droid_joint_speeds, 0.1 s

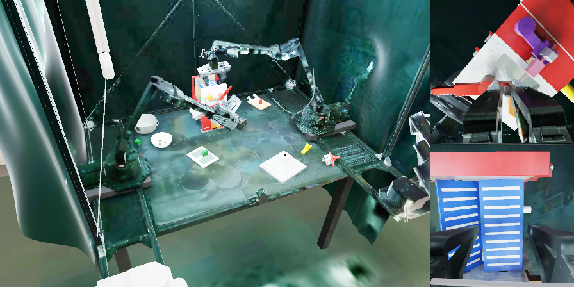R joints -25 27 -31 -13 89 66, 251 -29 217, 24 -5 -97, -1 -100 4, 55. L joints -9 32 3 83 84 9, 128 -13 185, 97 -18 -15, 3 70 -71, 7. Camera -1021 484 936, 73 -30 -62, -38 -93 0

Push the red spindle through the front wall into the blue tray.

[0.00, 0.00, 0.00, 0.00, 0.00, 0.00, 0.00, 0.01, 0.00, -0.02, -0.02, 0.01, 0.02, 1.00]
